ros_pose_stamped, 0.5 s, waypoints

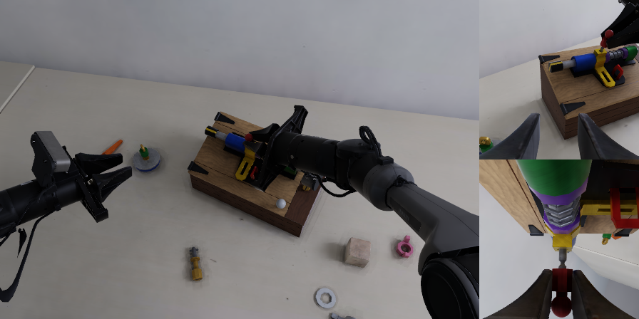R 443 -3 166, 46 74 -49, -88 32 -34, 14. L 334 216 175, 74 -62 -24, -64 -77 -1, 29. Camera 9 -63 697, 59 12 -80, 20 -98 0
right_pose: {position: {x: 0.4430, y: -0.0025, z: 0.1658}, orientation: {x: -0.560, y: 0.656, z: 0.155, w: 0.481}}
right_gripper: {position: 0.0140}
left_pose: {position: {x: 0.3343, y: 0.2164, z: 0.1746}, orientation: {x: 0.739, y: -0.272, z: 0.580, w: 0.209}}
left_gripper: {position: 0.0293}

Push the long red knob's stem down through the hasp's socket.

right_pose: {position: {x: 0.4451, y: -0.0027, z: 0.1619}, orientation: {x: -0.560, y: 0.657, z: 0.157, w: 0.480}}
right_gripper: {position: 0.0000}
left_pose: {position: {x: 0.3343, y: 0.2163, z: 0.1746}, orientation: {x: 0.739, y: -0.272, z: 0.580, w: 0.209}}
left_gripper: {position: 0.0292}
